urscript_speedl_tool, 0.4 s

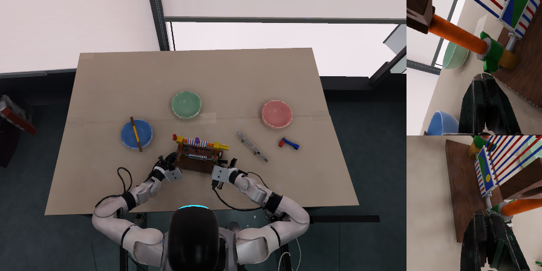R 46 1004 292, -63 57 53, 33 -41 85, 0. L -115 1017 347, 48 28 83, 32 83 -46, 0. Camera 1077, 0 92 39, 100 0 0

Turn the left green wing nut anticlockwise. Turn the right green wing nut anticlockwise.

speedl(in_tool([-0.011, 0.013, 0.003, 0.00, 0.00, 0.00]), a=5) # right
rq_move(255) # right
speedl(in_tool([0.024, 0.018, -0.020, 0.00, 0.00, 0.00]), a=5) # left
rq_move(255) # left
